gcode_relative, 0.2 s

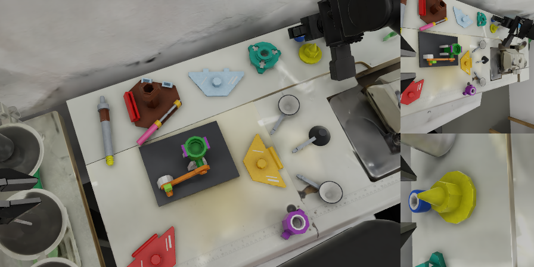R 563 -413 35, 51 -4 -86, 8 100 0, 53. L 318 223 334, -6 -71 -70, -100 8 0, 21. Camera 148 47 799, 32 -14 -94, -39 -92 0

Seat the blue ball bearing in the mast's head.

T1 G91 G1 X0.7 Y-0.1 Z-2.0 A0.0 B0.0 C0.0 S54.0
T2 G91 G1 X0.0 Y0.0 Z0.0 A0.0 B0.0 C0.0 S21.6
